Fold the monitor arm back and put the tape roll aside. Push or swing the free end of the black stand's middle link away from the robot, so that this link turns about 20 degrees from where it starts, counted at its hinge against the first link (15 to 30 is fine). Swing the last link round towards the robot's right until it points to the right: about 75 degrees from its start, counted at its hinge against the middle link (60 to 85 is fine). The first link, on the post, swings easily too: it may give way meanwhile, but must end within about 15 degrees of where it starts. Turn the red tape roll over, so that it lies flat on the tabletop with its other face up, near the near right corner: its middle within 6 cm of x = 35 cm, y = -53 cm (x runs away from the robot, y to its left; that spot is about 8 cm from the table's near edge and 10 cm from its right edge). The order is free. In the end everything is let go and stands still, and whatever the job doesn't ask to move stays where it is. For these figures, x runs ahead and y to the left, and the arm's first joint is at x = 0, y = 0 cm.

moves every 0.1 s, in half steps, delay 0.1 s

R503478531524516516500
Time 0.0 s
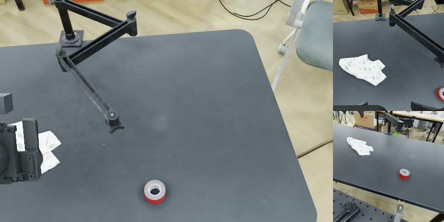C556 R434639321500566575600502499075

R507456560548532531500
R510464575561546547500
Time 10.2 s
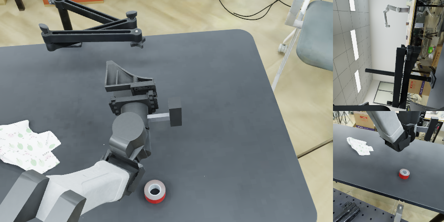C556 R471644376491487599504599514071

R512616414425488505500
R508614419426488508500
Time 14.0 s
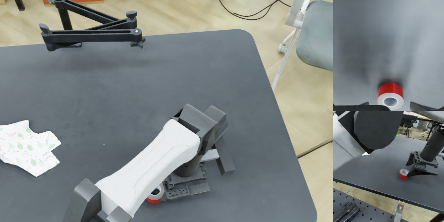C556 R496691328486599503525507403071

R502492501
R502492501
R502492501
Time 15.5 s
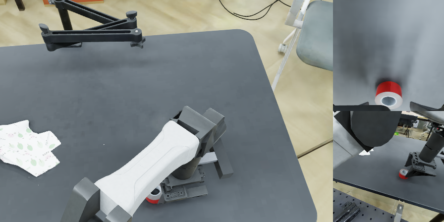C556 R495692327485599501524505403071

R485554490487498510500
R484550492487498510500
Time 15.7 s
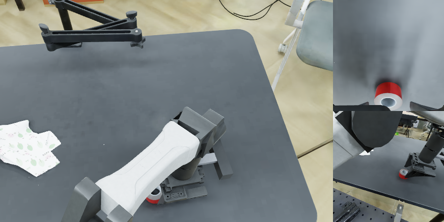C556 R495693327484599501524504403071

R486542492490498509500
R486536492491498507500
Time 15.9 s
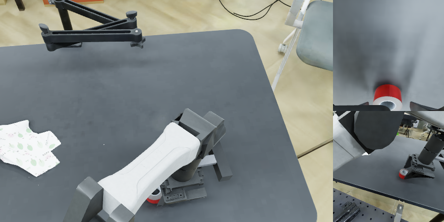C556 R494694327483599500524504403071

R488536493493498508500
R488536493491498507500
R488534493493498508500
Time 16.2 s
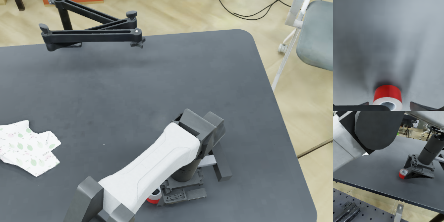C556 R494695327483599499524503403071

R491524496493498506500
R496508499
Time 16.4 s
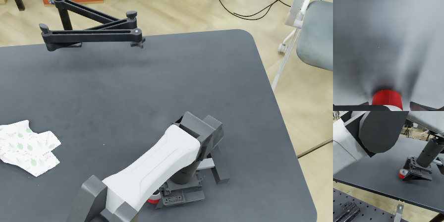C556 R493698326481598496524501403071

R501496503
R499496502
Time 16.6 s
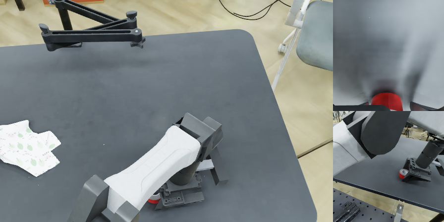C556 R493699326480598496524501403071

R499496502
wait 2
R502496501
hold
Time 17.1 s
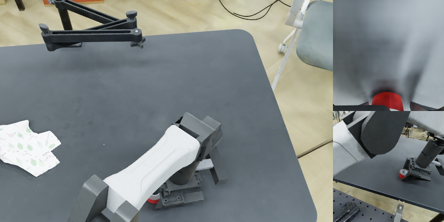C556 R493699326480598496525501403071

hold
hold
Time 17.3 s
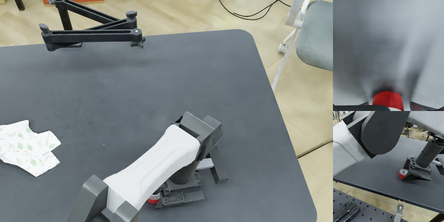C556 R493699326480598496525501403071

hold
hold
R501502498500502500460
